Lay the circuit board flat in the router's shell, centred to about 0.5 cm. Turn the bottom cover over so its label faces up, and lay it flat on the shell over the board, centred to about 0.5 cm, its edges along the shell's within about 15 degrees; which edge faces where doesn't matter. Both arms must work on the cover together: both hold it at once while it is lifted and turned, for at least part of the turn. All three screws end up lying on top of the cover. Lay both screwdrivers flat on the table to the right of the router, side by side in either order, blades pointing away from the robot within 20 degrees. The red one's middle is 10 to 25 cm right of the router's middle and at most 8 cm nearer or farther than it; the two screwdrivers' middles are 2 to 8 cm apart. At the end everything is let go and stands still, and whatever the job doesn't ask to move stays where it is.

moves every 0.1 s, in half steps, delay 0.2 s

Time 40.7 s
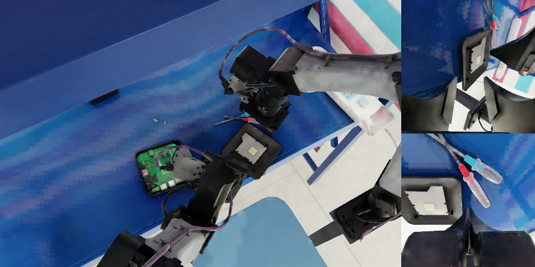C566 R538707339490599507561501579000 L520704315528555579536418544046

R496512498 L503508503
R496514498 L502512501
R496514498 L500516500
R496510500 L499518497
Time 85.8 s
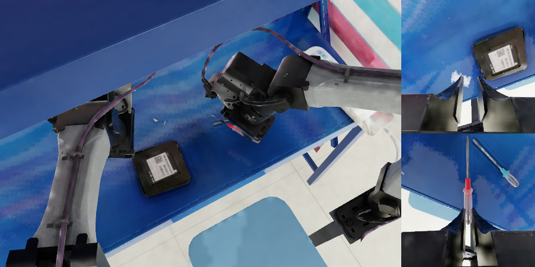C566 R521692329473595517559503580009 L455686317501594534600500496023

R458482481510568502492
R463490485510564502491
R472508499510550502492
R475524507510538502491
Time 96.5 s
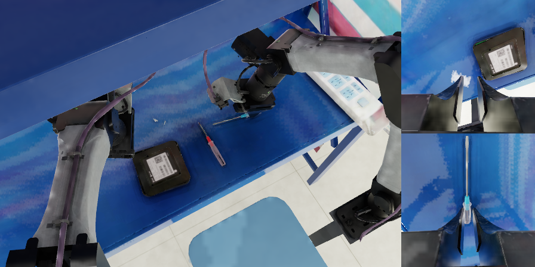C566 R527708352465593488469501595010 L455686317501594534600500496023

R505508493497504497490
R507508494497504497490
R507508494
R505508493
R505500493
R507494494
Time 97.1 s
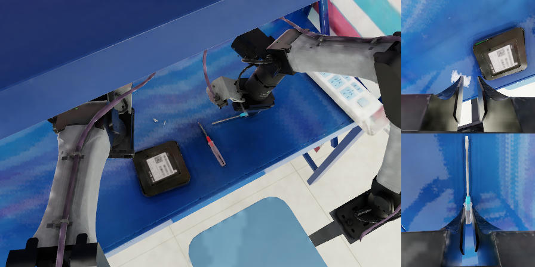C566 R527708352465593488469501595010 L455686317501594534600500496023

R507462494
R504432495
R504396495
R498364499502504501490
R497368492504516502490
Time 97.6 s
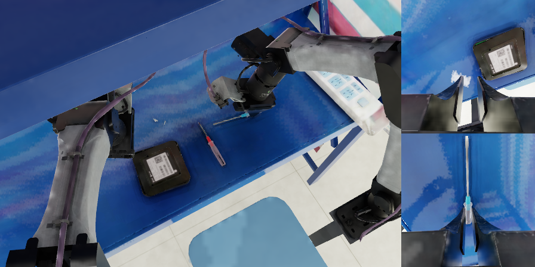C566 R528705352467593486470504595010 L455686317501594534600500496023

R502386479504526502490
R505420467503538499490
R503446467501548498490
R502462468503556497490
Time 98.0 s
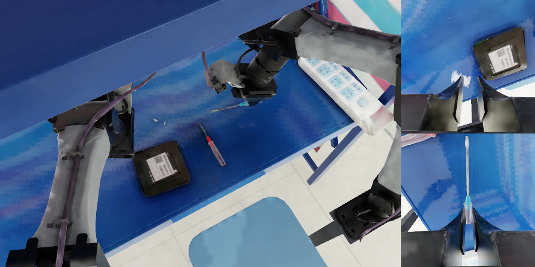C566 R526692350464593489478503597010 L455686317501594534600500496023

R501472470505560498490
R497472477508562501490
R490468483511564505490
R487466488513566505490
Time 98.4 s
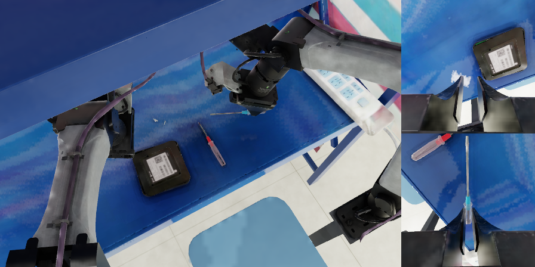C566 R527692343467594494502507600010 L455686317501594534600500496023

R485468489513566505490
R485468489514566508490
R487470488514566508490
R487468488514566508490
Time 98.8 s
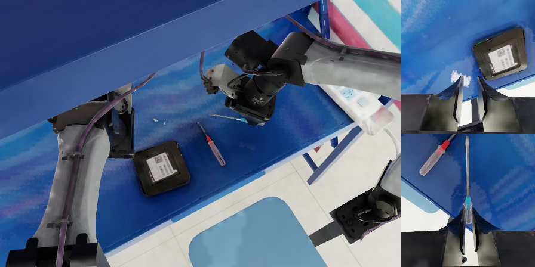C566 R525693338469595504529506595010 L455686317501594534600500496023

R485466489514566508490
R487468490514566508490
R489470489514568508490
R491470490514568508490
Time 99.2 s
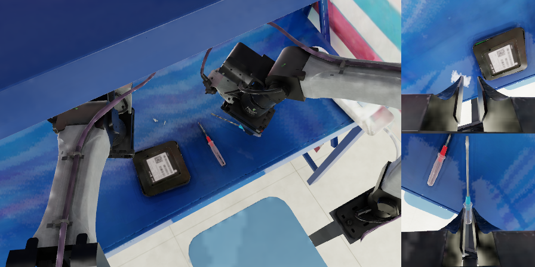C566 R524693333474596513554504584010 L455686317501594534600500496023

R491468490514568508490
R493474491515564506490
R495480491513560505490
R493500501514546503490
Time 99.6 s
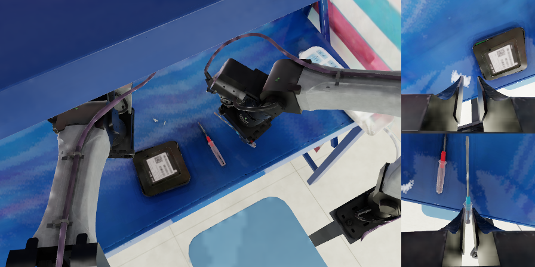C566 R521693329478595522576502565011 L455686317501594534600500496023

R492522510512536503490
R493540517511524500490
R490546520509516499490
R482532523512510503490
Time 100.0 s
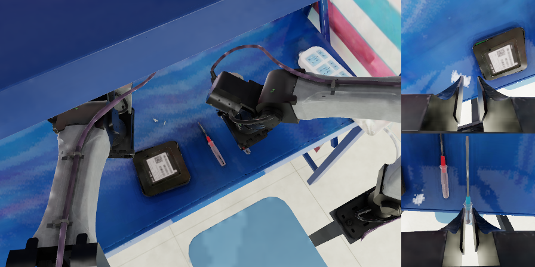C566 R521697327483595526586501551010 L455686317501594534600500496023

R477514523513506505490
R479506524513504505490
R483506521513504505490
R487508521512504503490
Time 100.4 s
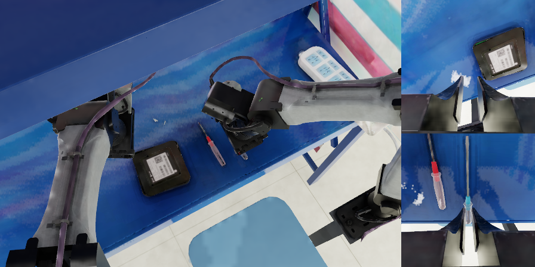C566 R519704327484595526587501549010 L455686317501594534600500496023

R490508520512504503490
R491504518512504503490
R491504518512504503490
R490504520512504503490
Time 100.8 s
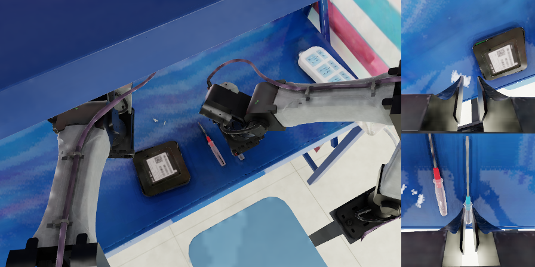C566 R518707328484595526587501549010 L455686317501594534600500496023

R491502518512504503490
R496500516510504502490
R498498514509504499490
R499496513509504499490
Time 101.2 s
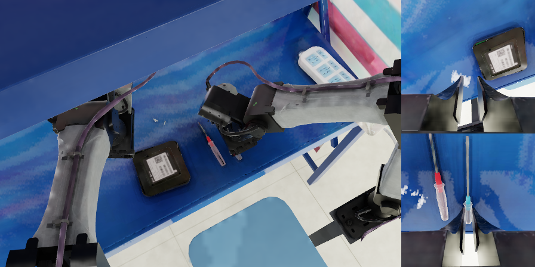C566 R517708328482594528587502549011 L455686317501594534600500496023

R499496513509504499490
R499496513509504499490
R500496511507504499490
R499496508507502499490
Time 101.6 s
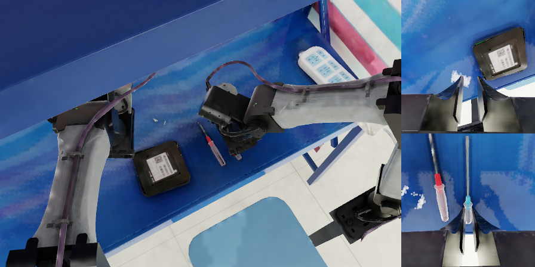C566 R517708329482594529587501548011 L455686317501594534600500496023

R500496506
R498496504
R497496503
R497496501
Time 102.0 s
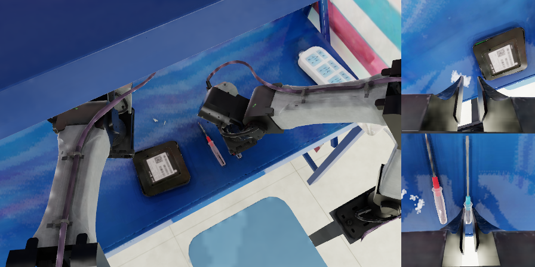C566 R518708330484593532588499548011 L455686317501594534600500496023

R496496500
R496496500
R496496498
R496496500
R496496500
R496496500
R496496500
R496496500
R496496500
R498496499
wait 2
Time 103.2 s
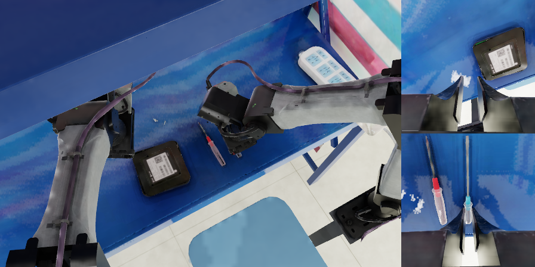C566 R517708330484593532588499548011 L455686317501594534600500496023

hold
R500498500499500502514
R500498500499500502506
R500498500499500502517
R500498500499500502509 L502500501
R500490500499500502508 L517504522498504499500
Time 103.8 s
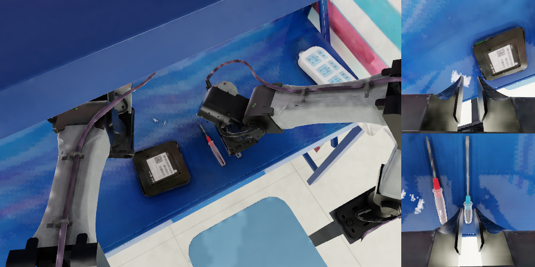C566 R517708330484593532588499548021 L455686317501594534600500496023

R502480501 L532506543497506501500
R502458501 L548508567499508502500
R503434503 L560508579500510500500
R505416504499498502500 L567506579500508500500
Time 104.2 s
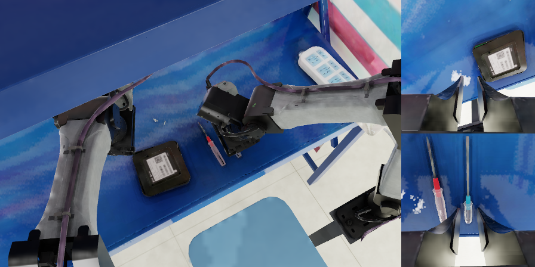C566 R517707330483593532588499548028 L457687322502595532600500494023

R510432502 L546502556
R531440509498490499505 L544506551500502500500
R552446515498482495505 L548508552497502501500
R563438526500476496500 L557510571497504501500
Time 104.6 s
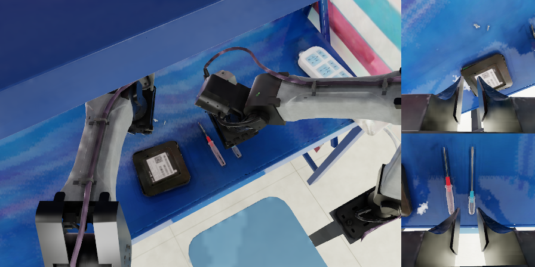C566 R515697331480592533587502548030 L465688332504594533599500488023

R549450518501480498500 L548510552
R554454520501474498500 L539520536494502500500
R564460524499468497500 L530528527491500501500
R578458532499464497500 L531534541491500501500
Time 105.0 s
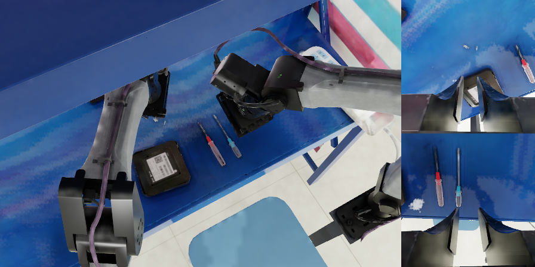C566 R522689335477592532583501555033 L471689342505594533599500485023

R565470520500470496500 L529532529491500501500
R561478510500468496507 L525534513491500501500
R558486507498466495507 L517532501490500502500
R559484509496468494500 L515530506493500501500
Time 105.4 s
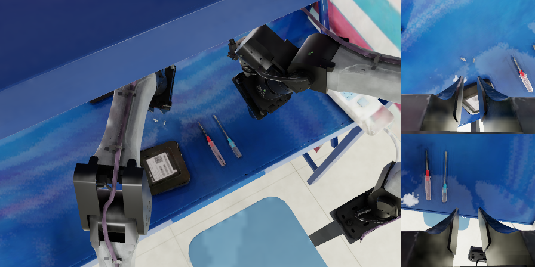C566 R529681342472591532577501564035 L473694348505595530599500483023

R557482513498472495500 L515532511
R546484504497474497500 L514532508
R531488498498478499500 L513524505
R525486497499482502500 L515520506
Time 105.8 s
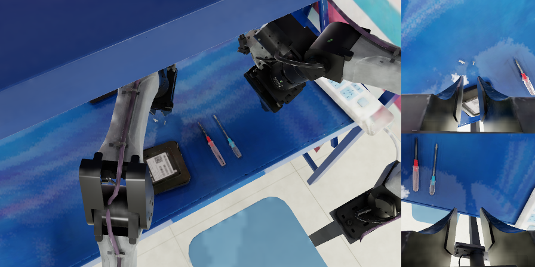C566 R537679346471592528569500572039 L473697348505596528599500483023

R522486498499484502500 L515524506
R523486501499486502500 L514528503
R523486501497488501500 L514530503
R522484500499488502500 L514534503
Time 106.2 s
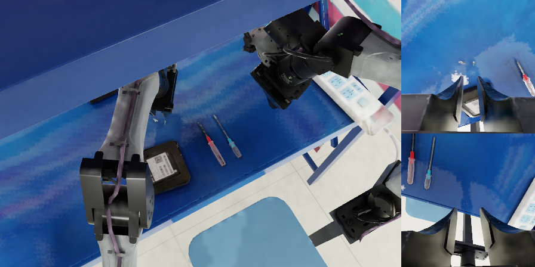C566 R540678347469592526564500576039 L473698348505596527599500483023

R519480501499488502500 L516536504
R513480501500490504500 L515532506
R507480499502492505500 L515528506
R505482498502494505500 L514524508
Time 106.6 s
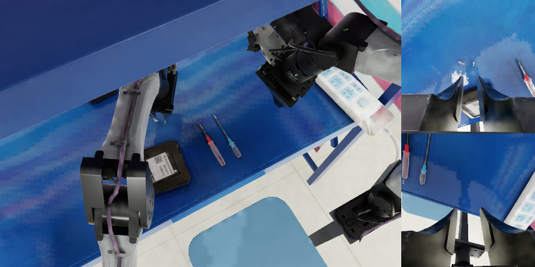C566 R542678348470592524562500579039 L473700348505596526599500483023

R503484497502494505500 L514526508
R503486497500496504500 L515524506
R503486497 L515524506
R503488497 L514522503
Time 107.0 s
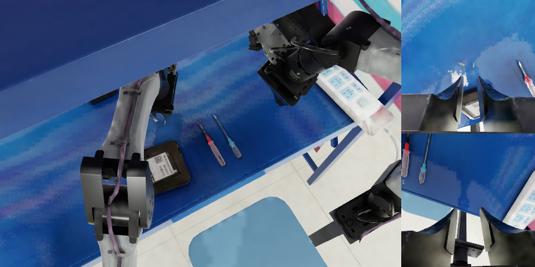C566 R542677348469592524560500580039 L473700348505596527599500483023

R501490498 L510518502
R500494500 L504508502
hold
L497498501
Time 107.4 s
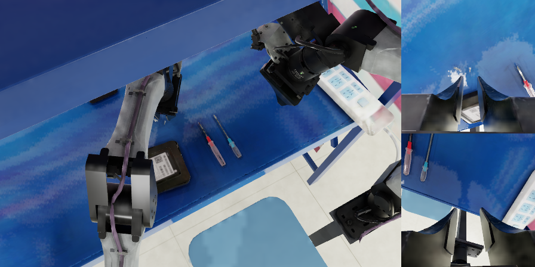C566 R543675347467591523560501580039 L476703349505596526599500483023

hold
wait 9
L499506502498504499494
L500512504498506499494
L502522505498508499495
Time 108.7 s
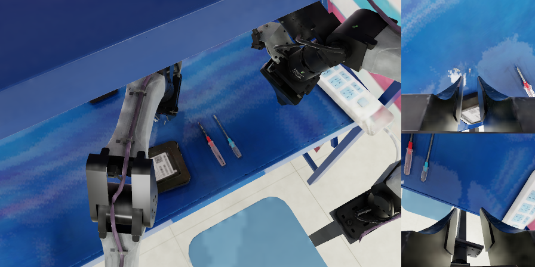C566 R543675347467591523560501580039 L475703349504596527599500483022

L504526506500510500500
L505520509502510501500
L503520508502510501500
L501520507503508499500
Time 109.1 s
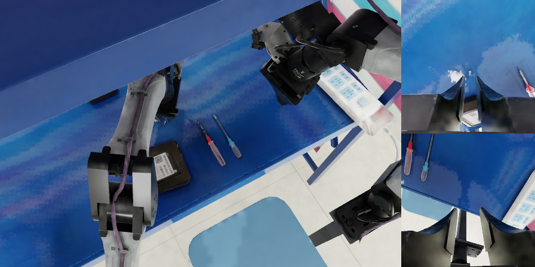C566 R543675347467591523560501580039 L475706349504597525598500483018

L500524504500508500500
L501524503500508500500
L503516508501508498500
L502516505501506498500
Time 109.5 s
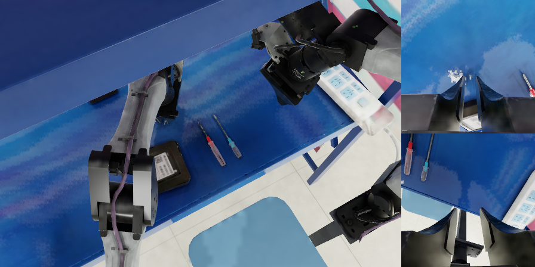C566 R543675347467591523560501580039 L475708349504597526598501482018

L502514505500506500500
L503514503500506500500
L502514505500506500500
L502514505501506498500
L502514505501506498500
L503514503500506500500
L503514503500506500500
L502514505
L500514504500506500483
L502512505500504500483
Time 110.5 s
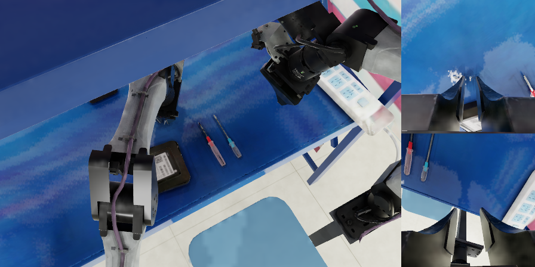C566 R543675347467591523560501580039 L475709349504597526598501481018

L501514503500504500493
L500512500
L500512500
L500512500
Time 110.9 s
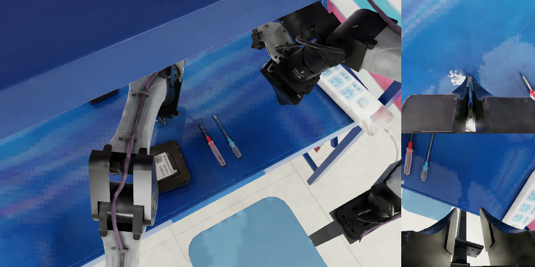C566 R543675347467591523560501580039 L476709350505596526598500480002

L500514500
L500514500
L500514500
L500514500
L499514502
L499514502
L499514502
L500514500
L499496502502502501499
L499480502504502500499
L499442502512502498499
L501406503518502499499
L500376496522500498499
L499348491527498498499
L500358494525498497499
L498386469514490497499
